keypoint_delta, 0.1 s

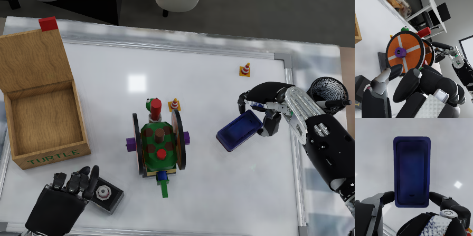R 231 812 341, -14 98 -11, -62 0 79, 49, tips 14 7 148, -2 78 143, -6 41 89, -15 37 86, -37 37 81. L -98 702 188, 68 29 67, 51 -84 -16, 32, tips 42 18 136, 57 73 124, 45 47 85, 53 47 79, 68 35 63. Camera 881, 7 92 39, 100 -8 0

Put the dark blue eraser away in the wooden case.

R500500500470500539530500461t500499500i500500500 L502486514531504457517528465t501497500i501502500
